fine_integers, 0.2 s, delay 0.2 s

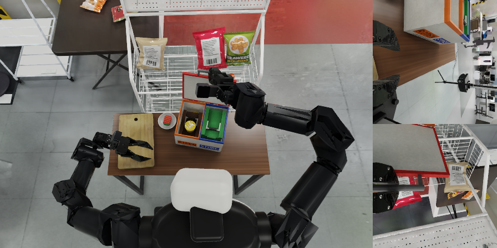R 633 -70 396, 79 25 -55, 60 -14 79, 13. L 362 222 109, -20 -89 -41, -98 22 0, 47. Camera 9 43 1347, 38 0 -93, -3 -100 -1
63308,-6972,39571,17362,17220,11674,1303,36175,22231,10930,13162,-16377,8447,4699

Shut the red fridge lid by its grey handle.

57824,-5683,39592,17961,17591,11322,608,36167,22221,10929,13171,-16375,8438,4808
